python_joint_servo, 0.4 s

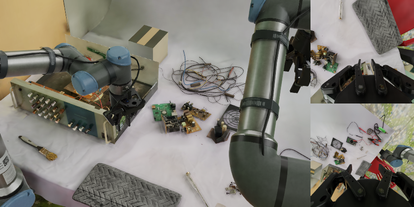R joints -77 -90 -60 -122 100 72, 438 -391 514, -9 15 -98, -87 -50 0, 87. L joints -112 -87 -115 -68 90 -265, 360 115 176, 0 0 -100, -89 46 0, 36. Camera -581 -507 1307, 65 34 -68, 46 -89 0
right.servo_j([-1.338, -1.578, -1.055, -2.130, 1.740, 1.262])
right.gripper.move(0.087)
left.servo_j([-1.961, -1.519, -2.002, -1.189, 1.566, -4.634])
left.gripper.move(0.036)

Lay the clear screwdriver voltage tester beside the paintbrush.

left.servo_j([-2.249, -1.936, -1.678, -1.092, 1.570, -4.803])
